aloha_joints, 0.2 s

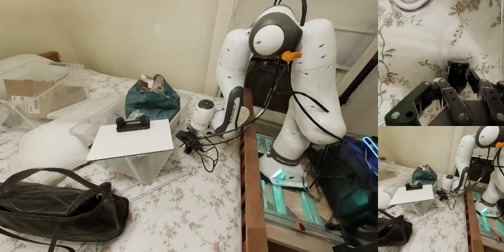R joints 2 31 -15 -147 -43 189 142, 438 -39 13, 16 -4 -99, 94 -30 16, 37. Camera 331 547 698, 16 -75 -65, -96 -27 8
[0.042, 0.541, -0.254, -2.569, -0.743, 3.303, 2.472, 0.42]

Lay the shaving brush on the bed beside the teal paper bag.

[0.035, 0.553, -0.249, -2.563, -0.721, 3.305, 2.444, 0.00]
